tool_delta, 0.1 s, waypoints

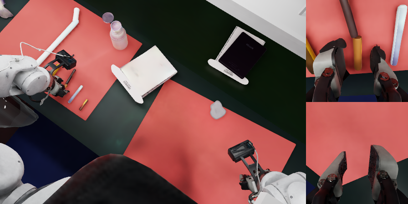R 296 924 -4, -9 98 18, 90 0 43, 30. L -339 1014 305, 11 98 13, 77 0 -64, 31. Camera 1029, 0 97 24, 100 0 0

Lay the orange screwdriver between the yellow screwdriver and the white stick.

R501500501500500499502 L512500437501500500501
